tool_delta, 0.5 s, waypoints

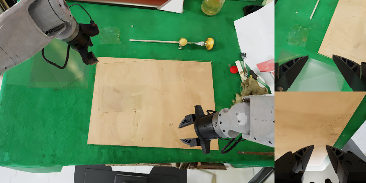R 154 715 88, -50 86 -4, 9 0 -100, 38. L -168 687 384, 26 96 9, 33 0 -94, 81. Camera 750, 0 95 32, 100 0 0

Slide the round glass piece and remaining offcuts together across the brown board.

R500500500500500500502 L603547536517522449501
